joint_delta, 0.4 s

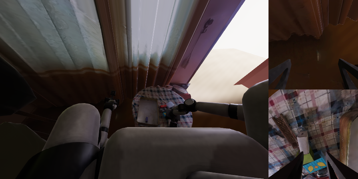R joints -32 66 -69 -105 -61 -25 -46, 333 -239 82, -2 2 -100, 33 95 1, 41. L joints 17 16 2 -109 -4 42 -3, 529 283 78, 71 14 -69, -3 -97 -22, 89. Torso joints 508. Base. Camera 65 61 722, 70 0 -72, 0 -100 0

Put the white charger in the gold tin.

R495508499510449463536500 L500500500500500500500501 B500500500
